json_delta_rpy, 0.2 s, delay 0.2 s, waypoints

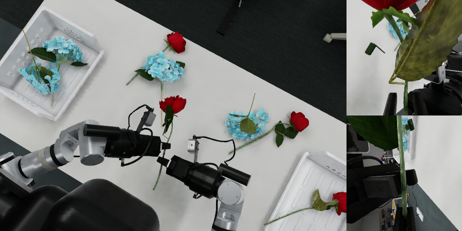R 256 -12 228, -7 95 -32, 4 -31 -95, 4. L 302 4 231, 43 -72 -54, 12 -55 83, 24. Camera 231 -73 1244, 17 10 -98, 51 -86 0

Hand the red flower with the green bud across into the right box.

{"right": {"position": {"x": 0.2, "y": -5.2, "z": 4.4}, "rotation": {"roll": 0.0, "pitch": 0.3, "yaw": 0.2}, "grip": 0.00}, "left": {"position": {"x": -2.8, "y": 4.0, "z": 4.9}, "rotation": {"roll": -0.2, "pitch": -0.2, "yaw": 0.1}, "grip": 0.28}}
